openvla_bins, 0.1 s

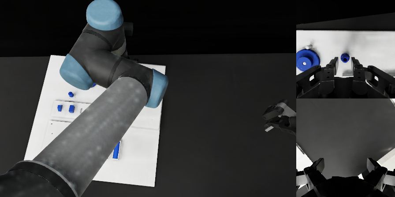R 271 82 545, 2 34 94, 77 59 -24, 85. L -94 -79 880, 0 36 93, 99 10 -4, 28. Camera 848, 0 -36 -93

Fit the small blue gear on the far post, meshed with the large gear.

128 128 128 128 128 128 255 128 128 129 128 128 128 83
